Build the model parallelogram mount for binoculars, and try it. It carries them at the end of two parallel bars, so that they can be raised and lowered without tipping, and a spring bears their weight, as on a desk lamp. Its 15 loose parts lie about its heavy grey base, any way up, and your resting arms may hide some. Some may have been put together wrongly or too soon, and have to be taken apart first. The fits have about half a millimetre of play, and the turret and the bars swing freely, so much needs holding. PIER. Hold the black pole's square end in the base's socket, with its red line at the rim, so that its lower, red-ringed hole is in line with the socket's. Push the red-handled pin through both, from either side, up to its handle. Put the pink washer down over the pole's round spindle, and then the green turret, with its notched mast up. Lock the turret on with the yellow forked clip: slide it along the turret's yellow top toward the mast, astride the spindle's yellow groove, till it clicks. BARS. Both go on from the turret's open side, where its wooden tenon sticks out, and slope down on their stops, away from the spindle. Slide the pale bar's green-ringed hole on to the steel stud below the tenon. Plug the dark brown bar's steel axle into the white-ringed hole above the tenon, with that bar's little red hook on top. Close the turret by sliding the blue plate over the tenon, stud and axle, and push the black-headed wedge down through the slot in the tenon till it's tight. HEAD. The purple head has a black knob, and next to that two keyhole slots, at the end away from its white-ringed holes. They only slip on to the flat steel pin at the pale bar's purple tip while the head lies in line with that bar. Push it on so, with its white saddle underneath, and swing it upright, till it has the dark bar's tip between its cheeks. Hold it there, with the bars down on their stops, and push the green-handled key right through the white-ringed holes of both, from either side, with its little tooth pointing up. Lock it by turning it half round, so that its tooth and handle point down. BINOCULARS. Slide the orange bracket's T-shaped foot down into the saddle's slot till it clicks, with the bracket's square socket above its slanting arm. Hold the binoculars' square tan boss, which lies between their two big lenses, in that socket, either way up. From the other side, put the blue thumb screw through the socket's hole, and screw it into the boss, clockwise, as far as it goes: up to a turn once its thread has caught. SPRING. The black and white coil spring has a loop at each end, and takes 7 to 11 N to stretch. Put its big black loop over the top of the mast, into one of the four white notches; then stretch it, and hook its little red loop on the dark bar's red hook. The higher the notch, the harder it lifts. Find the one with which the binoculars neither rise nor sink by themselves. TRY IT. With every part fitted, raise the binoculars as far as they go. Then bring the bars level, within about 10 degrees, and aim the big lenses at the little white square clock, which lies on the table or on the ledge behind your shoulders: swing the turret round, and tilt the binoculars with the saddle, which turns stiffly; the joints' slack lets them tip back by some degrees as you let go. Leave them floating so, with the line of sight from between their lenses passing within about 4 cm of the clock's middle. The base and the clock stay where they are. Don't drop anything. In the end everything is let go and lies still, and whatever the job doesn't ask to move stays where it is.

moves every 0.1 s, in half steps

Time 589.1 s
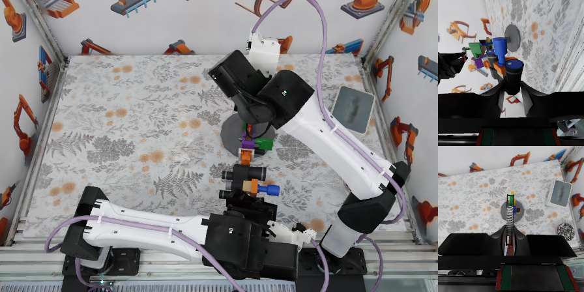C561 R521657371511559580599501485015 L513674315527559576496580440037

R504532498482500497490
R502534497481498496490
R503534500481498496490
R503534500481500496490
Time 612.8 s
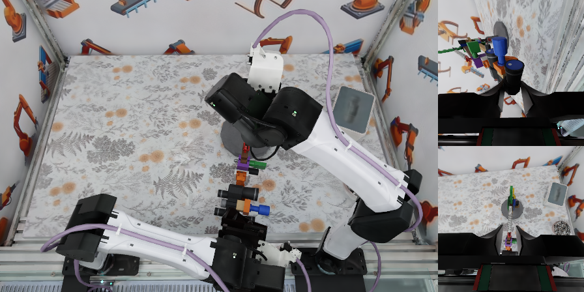C561 R521652359509553584599501489032 L511696312525558577492581442037

L495490504500502490490
L495484504501502491490
L496480502501502491490
L496476502501502491490
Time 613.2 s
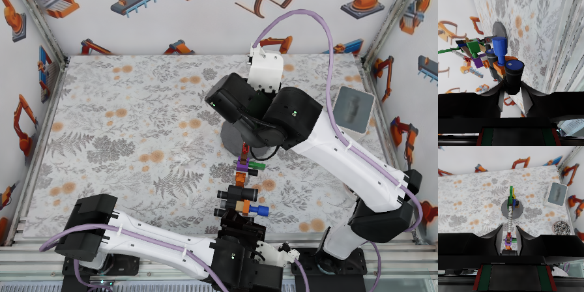C561 R521652359509553584599501489032 L510698313525558577492581442037

L496474502501502491490
L496472502501502491490
L496470502501502491490
L497472500501500491490
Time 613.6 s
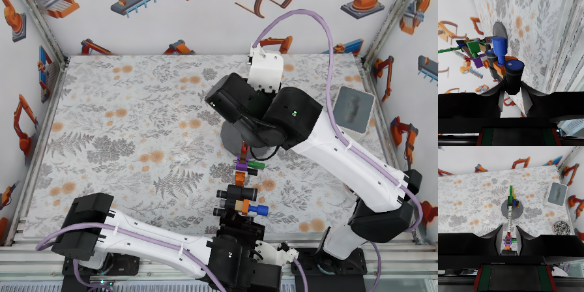C561 R521652359509553584599501489032 L510697313527558577493581441037

L499480502502500494490
L500488500
L502494501
L502494501
L502494501
L502494501
L502494501
L502494501
L502494501
L502494501
L502494501
L502494501
L502494501503500500517
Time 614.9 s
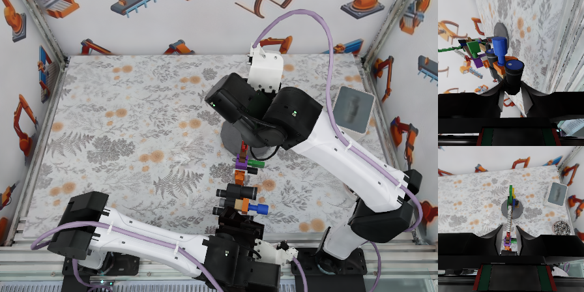C561 R521652359509553584599501489032 L510696313528558577495581441037

L502496501503500500517
L502496501503500500516
L501510491492502501500
L502516487487502501500
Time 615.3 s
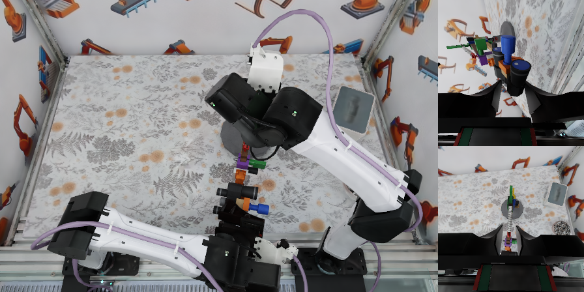C561 R521652359509553584599501489032 L510693315527552581496585447054

L502518487486502502500
L502518487486502502500
L502518487486502502500
L501520488488502504500
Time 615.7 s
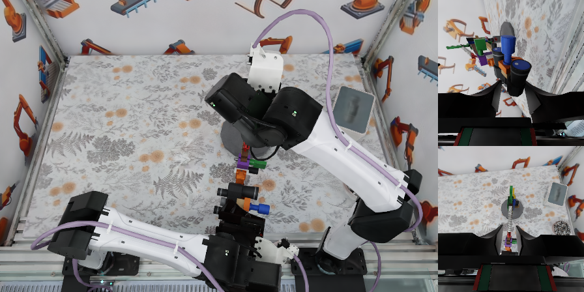C561 R521652359509553584599501489032 L510693314528553580497584446054

L501518488489502502500
L501516488491502503500
L501514488493502503500
L500512490
